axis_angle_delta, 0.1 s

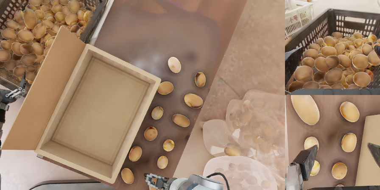R 164 -302 160, -6 27 -96, 29 93 24, 78. L 543 207 103, 95 -16 -27, -16 -99 0, 101. Camera 437 -155 1000, 2 -12 -99, 0 -99 12

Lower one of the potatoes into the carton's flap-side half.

right position: -3.3 -1.8 -2.1; rotation: 0.08 0.08 0.99 6.5; gripper: 8.0
